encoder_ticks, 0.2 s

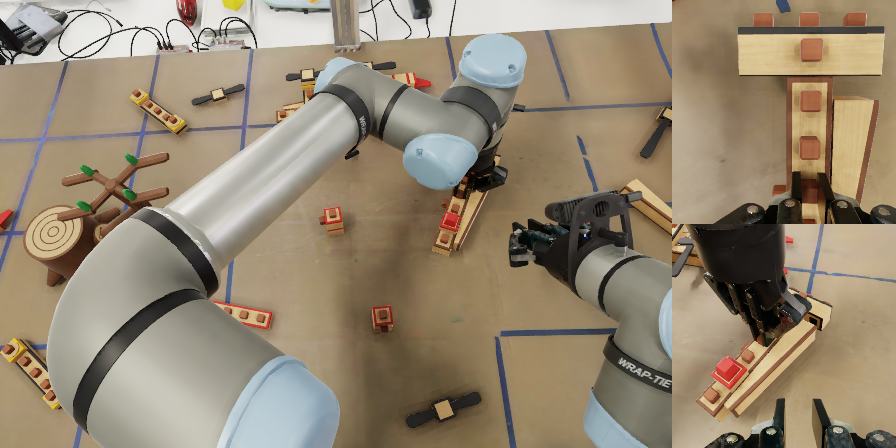R joints 73 -104 152 -177 -71 -22, 440 -271 168, 66 14 -74, 21 -98 0, 21. L joints -125 -138 -61 -71 86 -11, 560 -207 78, -4 -7 -100, -41 -91 8, 14. Camera 181 -18 786, 41 5 -91, -2 -100 -7
2881,863,3774,36,1245,1800,21,623,479,1357,1238,3027,1925,14

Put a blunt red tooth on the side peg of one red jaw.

3071,1135,3821,-355,1029,2047,21,586,463,1359,1251,3068,1640,0
